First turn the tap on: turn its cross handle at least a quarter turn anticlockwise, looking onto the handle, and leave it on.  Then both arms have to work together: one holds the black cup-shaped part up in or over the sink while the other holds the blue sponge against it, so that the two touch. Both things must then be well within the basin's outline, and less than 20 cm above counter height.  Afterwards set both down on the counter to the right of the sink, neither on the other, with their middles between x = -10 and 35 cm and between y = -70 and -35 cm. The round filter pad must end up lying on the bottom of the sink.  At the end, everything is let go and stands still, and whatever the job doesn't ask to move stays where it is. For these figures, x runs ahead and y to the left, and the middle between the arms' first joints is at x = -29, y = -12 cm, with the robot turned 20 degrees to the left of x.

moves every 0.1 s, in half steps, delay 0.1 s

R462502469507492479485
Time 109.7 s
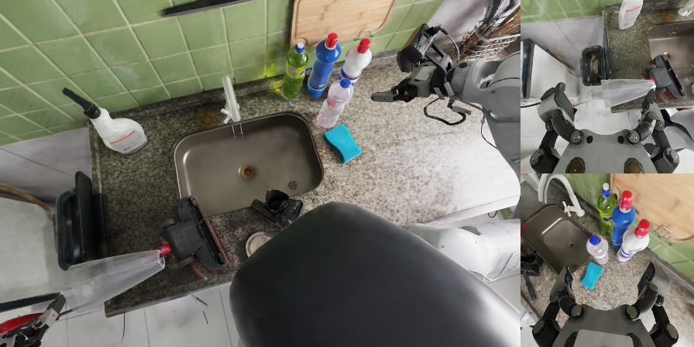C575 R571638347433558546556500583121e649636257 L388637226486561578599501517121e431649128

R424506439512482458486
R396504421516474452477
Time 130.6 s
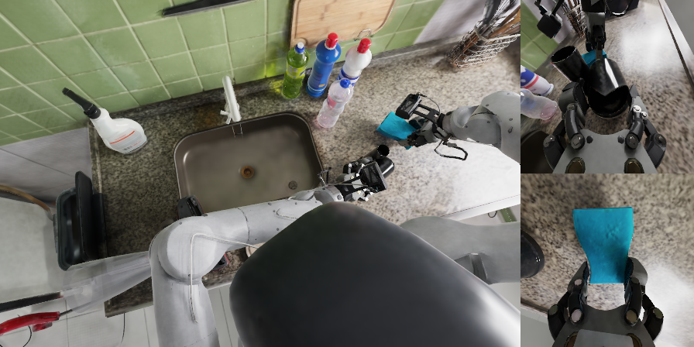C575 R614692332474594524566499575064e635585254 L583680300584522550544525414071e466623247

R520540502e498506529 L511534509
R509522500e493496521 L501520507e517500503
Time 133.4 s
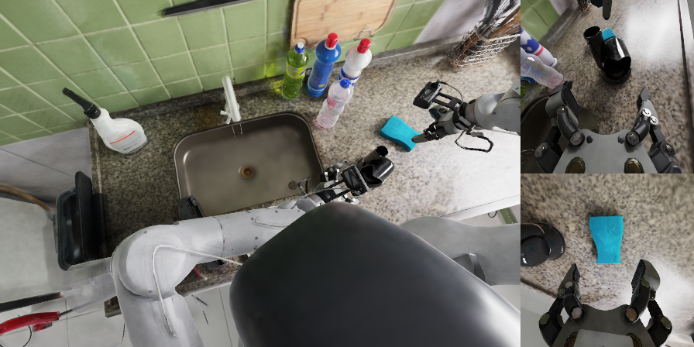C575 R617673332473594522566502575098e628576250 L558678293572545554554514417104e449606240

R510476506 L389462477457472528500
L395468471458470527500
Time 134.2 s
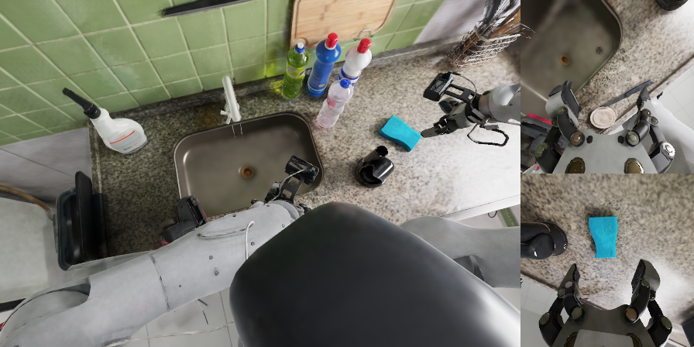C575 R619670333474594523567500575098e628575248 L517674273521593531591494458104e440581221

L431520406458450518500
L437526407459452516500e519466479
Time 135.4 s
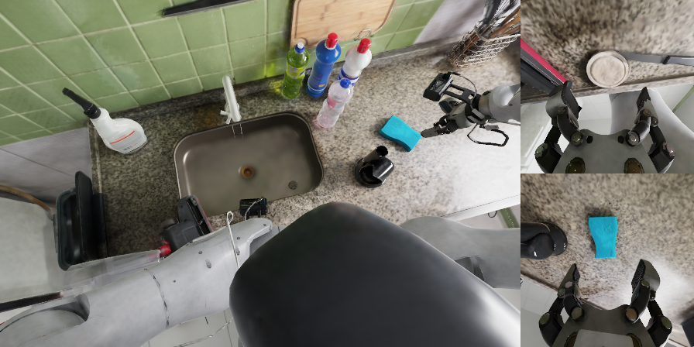C575 R619670333474594523567500574098e630577247 L499686248501600500600500506104e442576217

hold
L501526498
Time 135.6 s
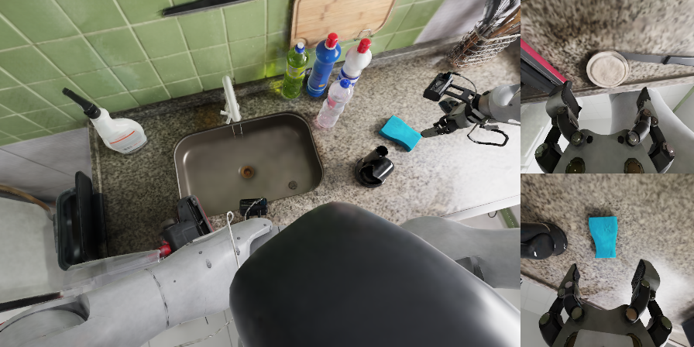C575 R619670333474594523567500574098e630577247 L499686248500600500600500506104e442576218

L503550499
L504558493e532506532
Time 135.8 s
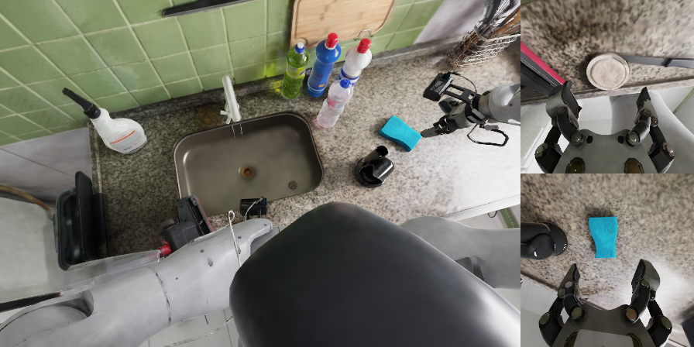C575 R619670333474594523567500574098e630577247 L499690248500600501600500506104e444578220

L505552496e543498526
L494534503
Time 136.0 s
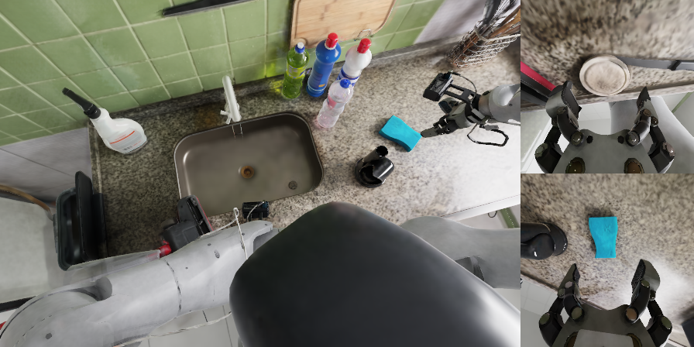C575 R619670333474594523567500574098e630577247 L500696247501600499600499506104e446578223

L496520503
L502514501e522492506
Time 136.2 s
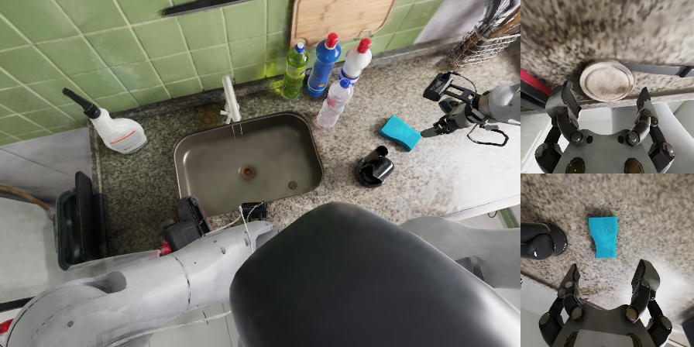C575 R619670333474594523567500574098e630577247 L500698247500600500600500506104e449578224

L502514501e527490506
L495508504502500501471
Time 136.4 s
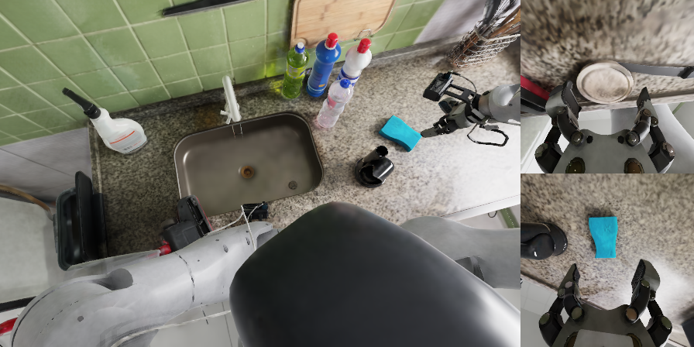C575 R619670333474594523567500574098e630577247 L500699247501600499600499506104e450578225

L500502504500500500471
L501500503500500500481
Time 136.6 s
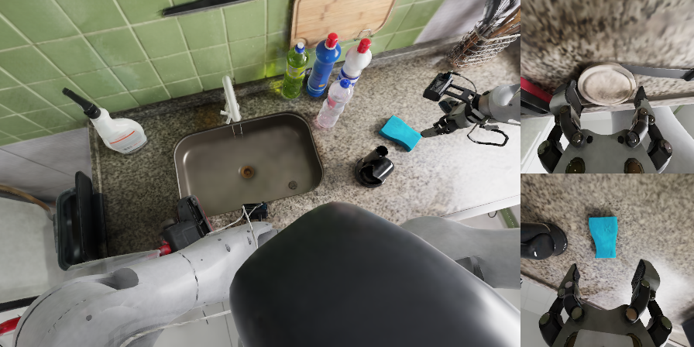C575 R619670333474594523567500574098e630577247 L499699247500600499600500506092e451577225

L502496501501500498484
L502496501501500498484
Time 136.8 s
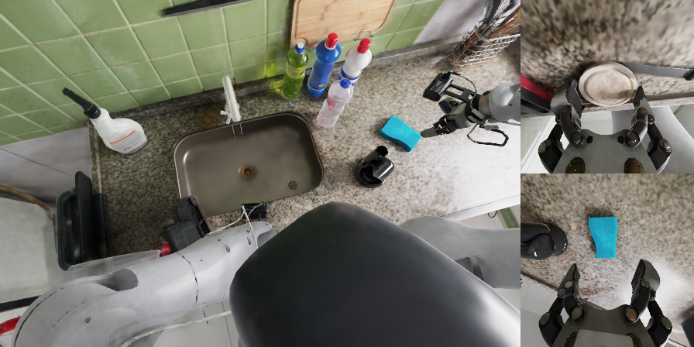C575 R619670333474594523567500574098e630577247 L500699247500600499600500506092e451577225

L501496503500500500484
L503476504
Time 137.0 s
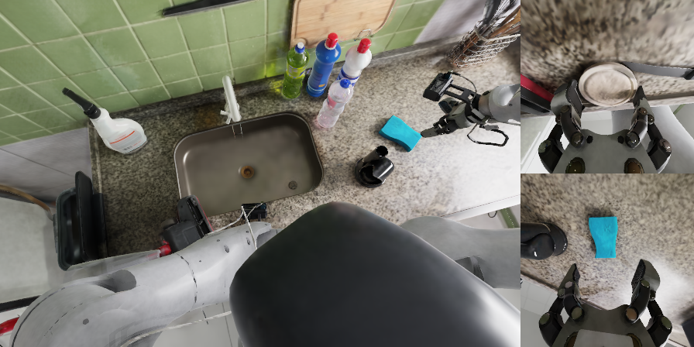C575 R619670333474594523567500574098e630577247 L499699247500600499600500506092e451576224

L501454507
L501442510
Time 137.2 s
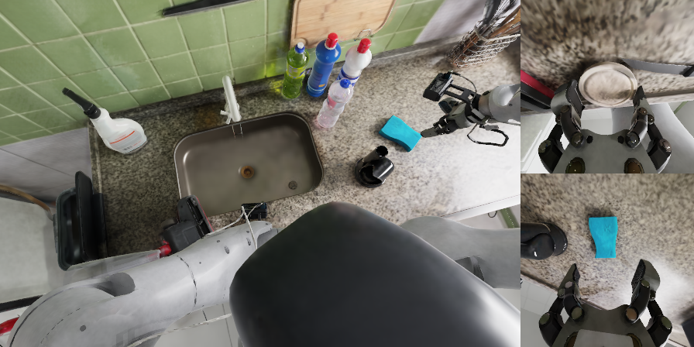C575 R619670333474594523567500574098e630577247 L500695247500600498600500506092e451574222

L500442512e509458455
L501464507e512470470
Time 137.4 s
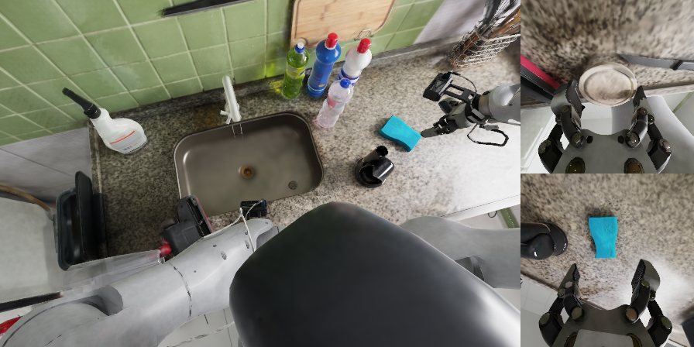C575 R619670333474594523567500574098e630577247 L499690247500600498600500506092e451571218

L500486509
L503498504
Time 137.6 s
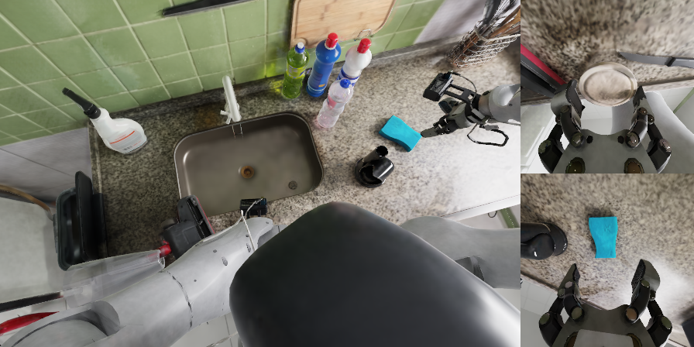C575 R619670333474594523567500574098e630577247 L499688248500600499600500506092e452569216

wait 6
L476500546501494498490
L452500594500486500490
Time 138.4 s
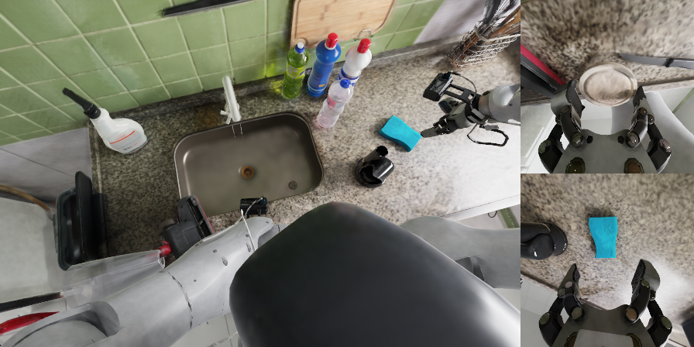C575 R619670333474594523567500574098e630577247 L499688251501600499600499506092e452570217

L435500620502480501490
L439502617500482500490
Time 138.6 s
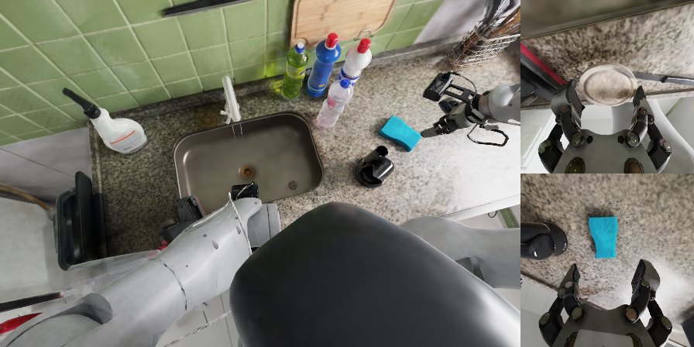C575 R619670333474594523567500574098e630577247 L492687263501600500599499513092e451572219

L438504614500482500490
L437504616501482503490
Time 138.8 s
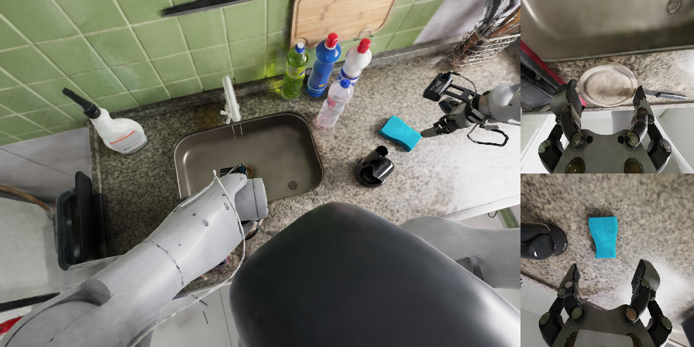C575 R619670333474594523567500574098e630577247 L486687275502600500598499519092e452575223

L441514609499482502490
L447522603500484500490e502560549
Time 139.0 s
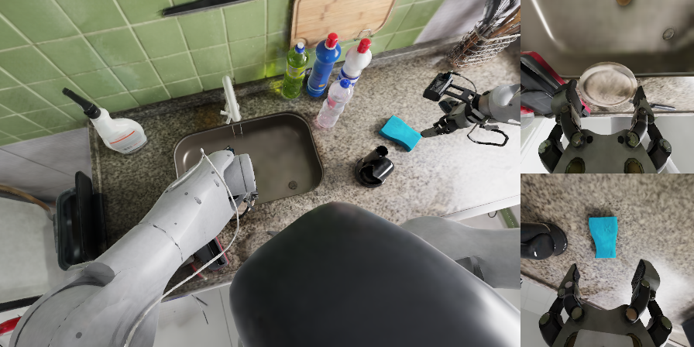C575 R619670333474594523567500574098e630577247 L481688287501600500597499525092e453579227

L456550578500488500490e496570548
L467574559500490500490
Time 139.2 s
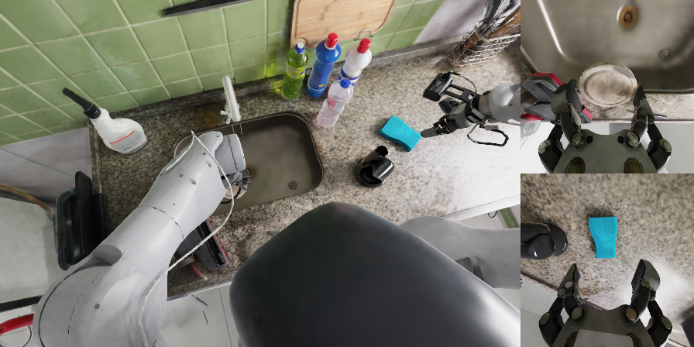C575 R619670333474594523567500574098e630577247 L476691296501600501596499530092e453586232

L481606530
L488624516
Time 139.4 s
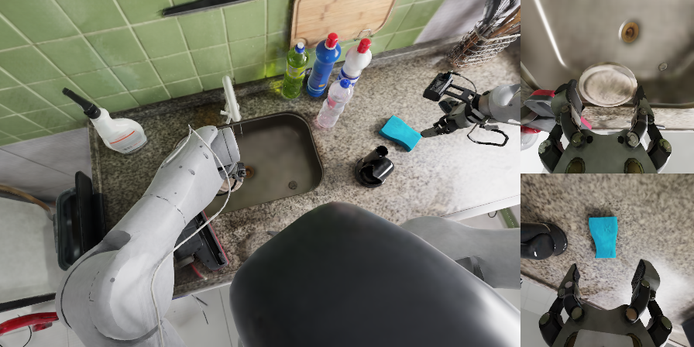C575 R619670333474594523567500574098e630577247 L473700300501600501595499532092e453593237

L494634503
L494634503
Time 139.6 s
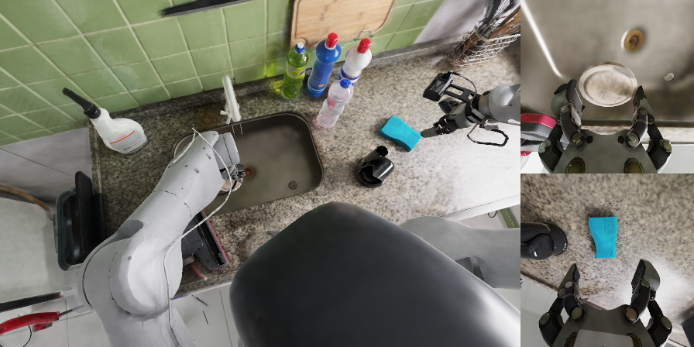C575 R619670333474594523567500574098e630577247 L473713301501600500595499532092e453602240

L495618502e497598521
L497600498e498588512
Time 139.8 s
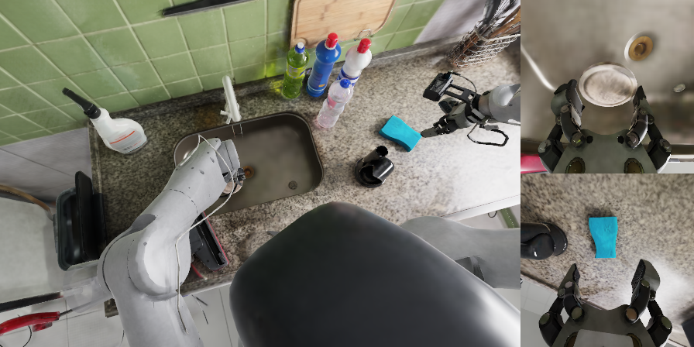C575 R619670333474594523567500574098e630577247 L472726302501600500595499531092e453612243

L504566497
L502542497
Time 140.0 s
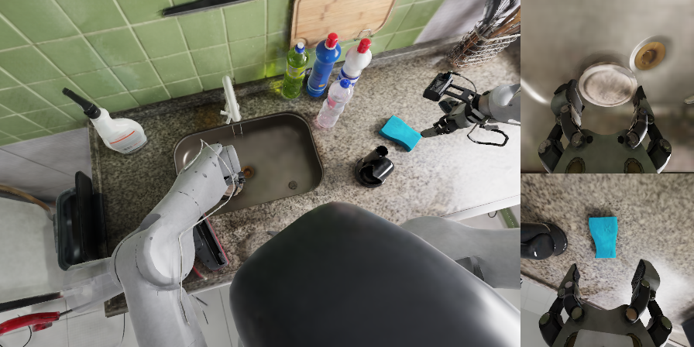C575 R619670333474594523567500574098e630577247 L472733302501600500595499532092e453618244

L500520500
L498508499
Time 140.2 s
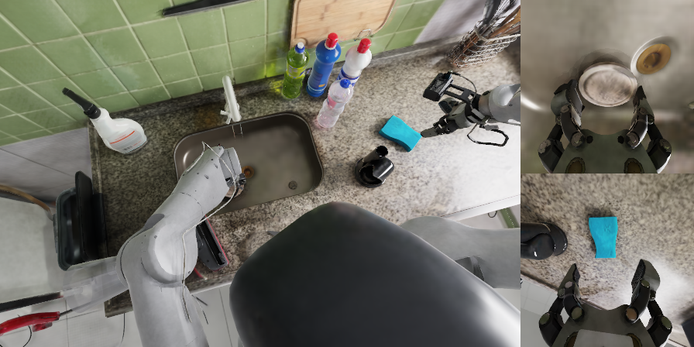C575 R619670333474594523567500574098e630577247 L472735302501600500595499532092e453620244

hold
hold
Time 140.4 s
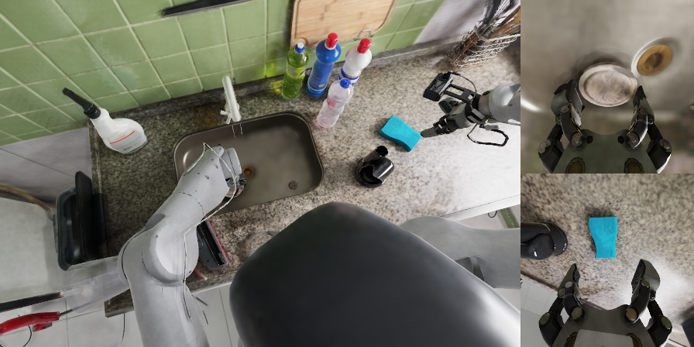C575 R619670333474594523567500574098e630577247 L473735302501600500595499532092e453620244

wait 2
L498502499499500502517
L498502499499500502517
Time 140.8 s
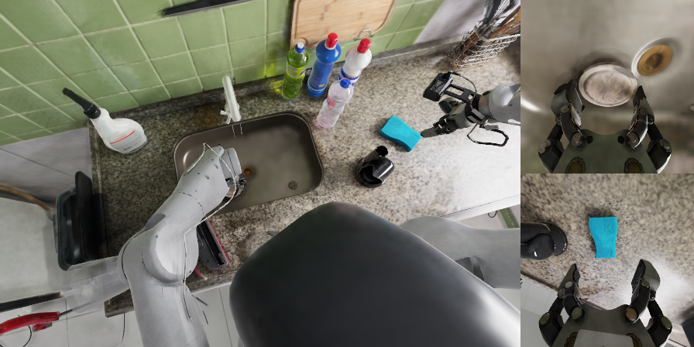C575 R619670333474594523567500574098e630577247 L472735302501600500595499532094e454620244

L498502499500500500513
hold
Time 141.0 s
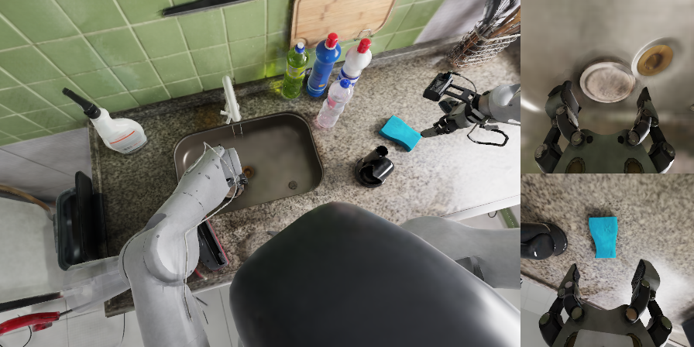C575 R619670333474594523567500574098e630577247 L472735302501600500595499532107e454620244

hold
hold
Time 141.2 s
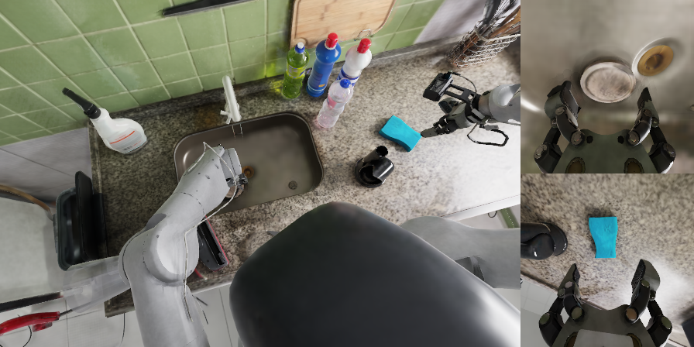C575 R619670333474594523567500574098e630577247 L472735302501600500595499532107e453620244

hold
L498466499
L498432499
L498392503
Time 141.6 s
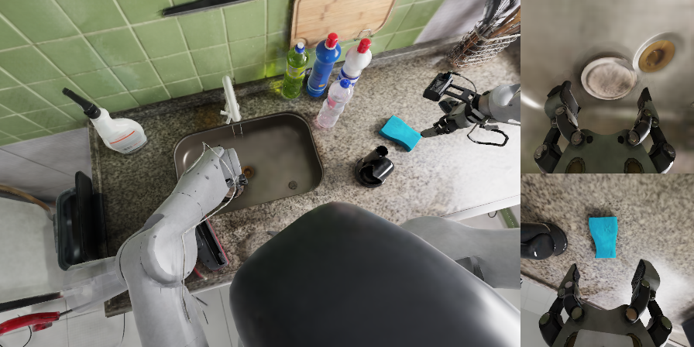C575 R619670333474594523567500574098e630577247 L472730301501600499595499532107e452615243

L498376499
L497366501
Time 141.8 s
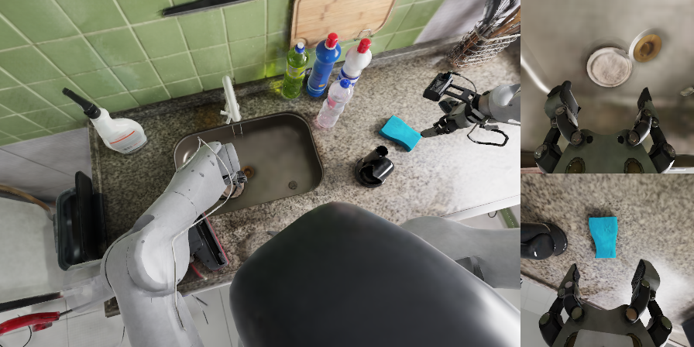C575 R619670333474594523567500574098e630577247 L472718300501600499595499532107e451607241

L497366501
L498366499e488422461
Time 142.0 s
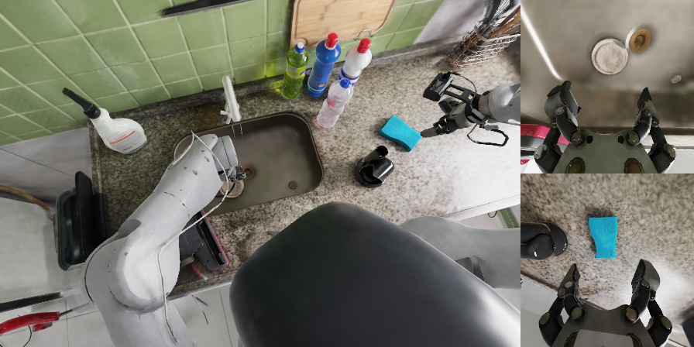C575 R619670333474594523567500574098e630577247 L472705300501600499595499532107e450598238

L499366497e490428457
L503368499
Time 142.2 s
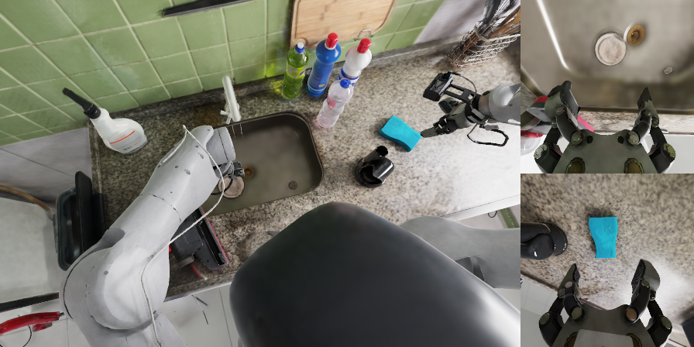C575 R619670333474594523567500574098e630577247 L471692299501600498595499532107e449591234

L500368500
L499418502
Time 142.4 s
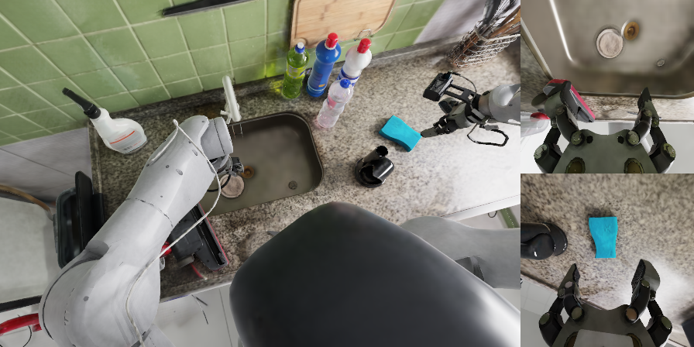C575 R619670333474594523567500574098e630577247 L472680298501600498595499532107e450585230

L500470504
hold
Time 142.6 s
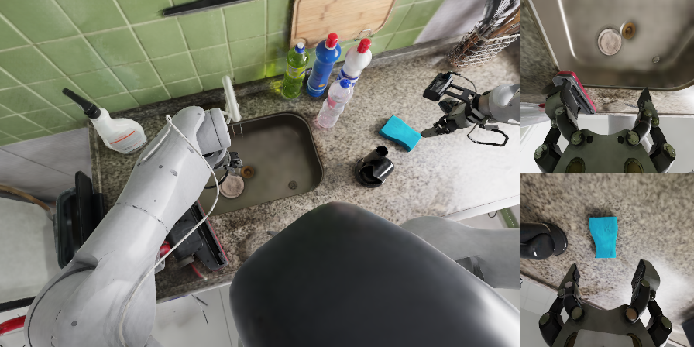C575 R619670333474594523567500574098e630577247 L471676299501600500595499532107e450582229

hold
hold
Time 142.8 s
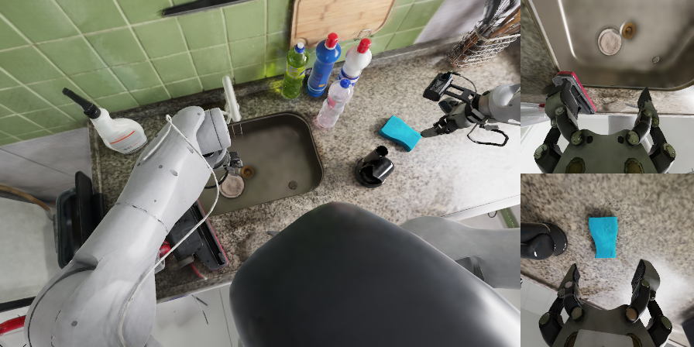C575 R619670333474594523567500574098e630577247 L471676299501600500595499532107e450582229

hold
hold
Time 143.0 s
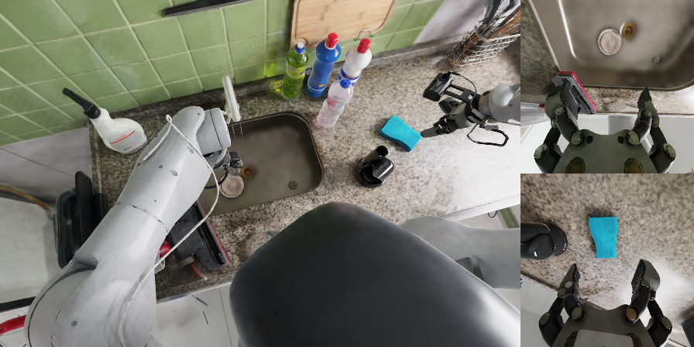C575 R619670333474594523567500574098e630577247 L471676299501600500595499532107e450582229

hold
hold
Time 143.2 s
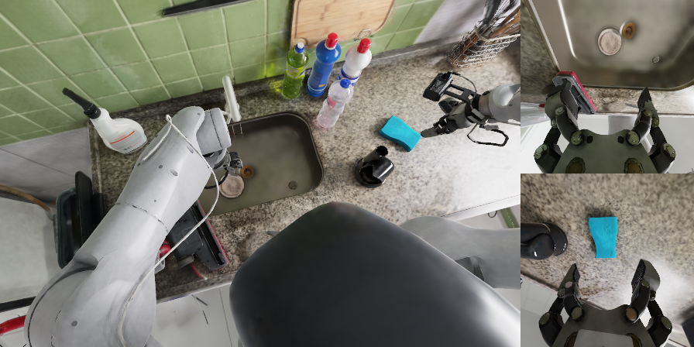C575 R619670333474594523567500574098e630577247 L471676299501600500595499532107e450582229

hold
hold
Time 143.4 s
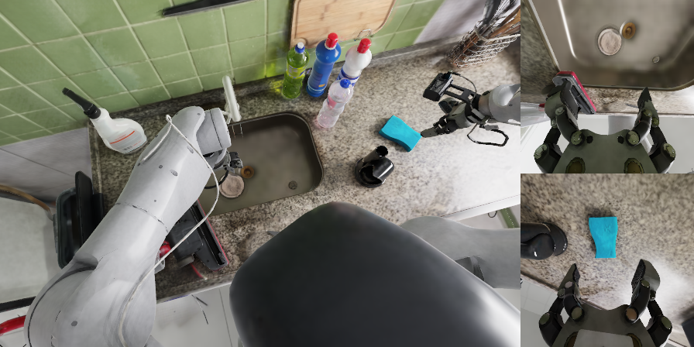C575 R619670333474594523567500574098e630577247 L471676299501600500595499532107e450582229

hold
hold
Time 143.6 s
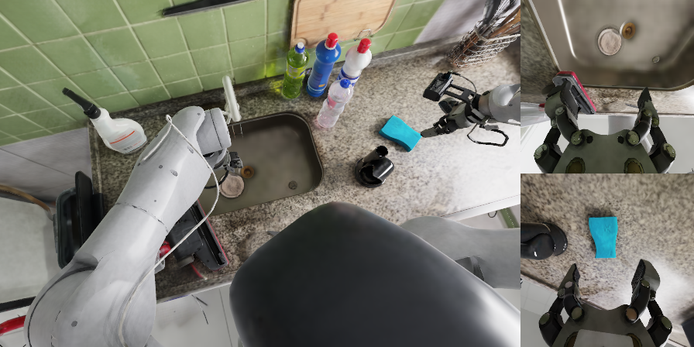C575 R619670333474594523567500574098e630577247 L471676299501600500595499532107e450582229

hold
hold
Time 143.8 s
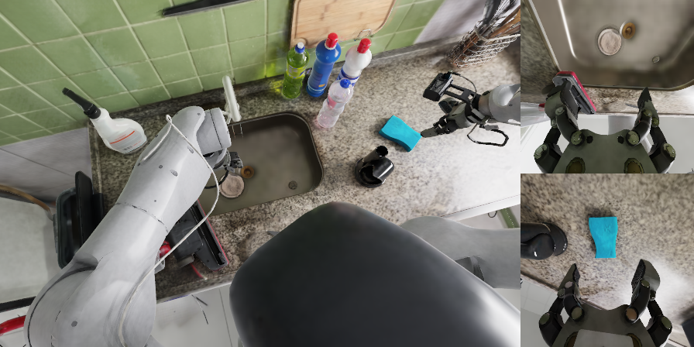C575 R619670333474594523567500574098e630577247 L471676299501600500595499532107e450582229

done
